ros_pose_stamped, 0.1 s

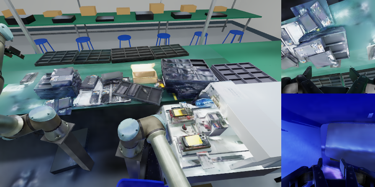R -330 -469 295, -6 50 -86, 11 -86 -50, 44. L 252 542 1182, 49 1 -87, -2 100 0, 88. Camera -339 -409 1566, 71 15 -69, 20 -98 -1
right_pose: {position: {x: -0.3300, y: -0.4689, z: 0.2949}, orientation: {x: -0.963, y: -0.062, z: 0.013, w: 0.261}}
right_gripper: {position: 0.0445}
left_pose: {position: {x: 0.2519, y: 0.5421, z: 1.1818}, orientation: {x: -0.009, y: 0.968, z: 0.002, w: 0.252}}
left_gripper: {position: 0.0876}

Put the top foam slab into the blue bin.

right_pose: {position: {x: -0.3315, y: -0.4735, z: 0.3727}, orientation: {x: -0.967, y: -0.061, z: 0.016, w: 0.248}}
right_gripper: {position: 0.0449}
left_pose: {position: {x: 0.2517, y: 0.5421, z: 1.1816}, orientation: {x: -0.008, y: 0.968, z: 0.002, w: 0.252}}
